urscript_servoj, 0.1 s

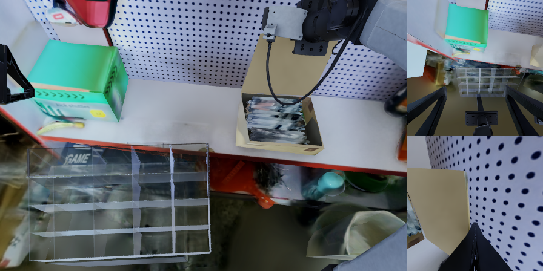R joints -2 103 88 -25 -1 -86, 518 -241 227, 76 0 -65, 64 -8 76, 0. L joints 13 78 98 -83 6 10, 279 275 312, 45 0 -89, 1 -100 1, 98. Camera 56 -3 550, 51 -4 -86, -5 -100 2
servoj([-0.0283, 1.8029, 1.5437, -0.4419, -0.0219, -1.5083]) # right
rq_move(255) # right
servoj([0.2197, 1.3608, 1.7027, -1.4556, 0.1045, 0.1810]) # left
rq_move(0) # left

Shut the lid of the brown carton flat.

servoj([-0.0218, 1.7181, 1.4080, -0.3925, -0.0200, -1.5052]) # right
